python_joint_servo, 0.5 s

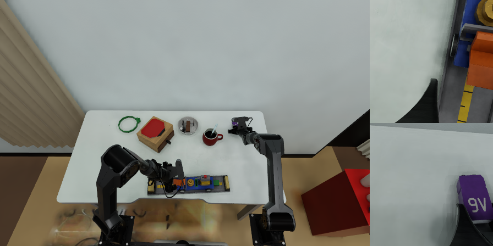R joints -2 155 -90 -12 -23 3, 583 -294 13, 77 9 -63, 12 -99 1, 26. L joints -38 113 -34 50 -7 -11, 223 87 87, 18 -31 -94, -97 -21 -11, 75. Camera -110 18 1065, 57 1 -82, 0 -100 -1
right.servo_j([-0.037, 2.707, -1.578, -0.209, -0.394, 0.057])
right.gripper.move(0.026)
left.servo_j([-0.661, 1.969, -0.597, 0.879, -0.129, -0.185])
left.gripper.move(0.075)

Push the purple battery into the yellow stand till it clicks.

right.servo_j([-0.037, 2.669, -1.550, -0.221, -0.375, 0.074])
right.gripper.move(0.001)
left.servo_j([-0.640, 2.154, -0.746, 1.243, -0.397, -0.391])
left.gripper.move(0.076)
